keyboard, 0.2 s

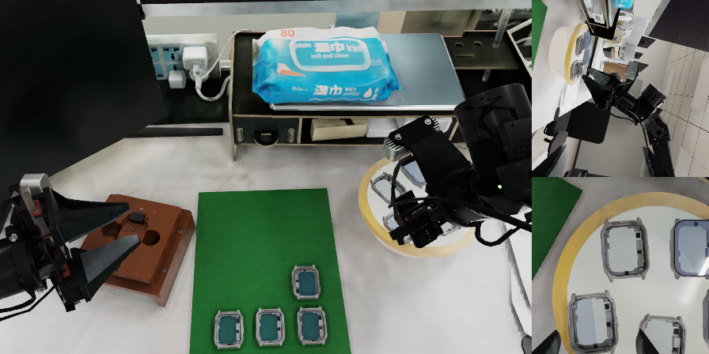R 196 503 315, -22 90 38, 86 -1 52, 45. L -151 422 243, 89 10 44, -1 -98 22, 48. Camera 604, 0 80 60, 100 0 0

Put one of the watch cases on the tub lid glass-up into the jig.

R> r1 w1 x1
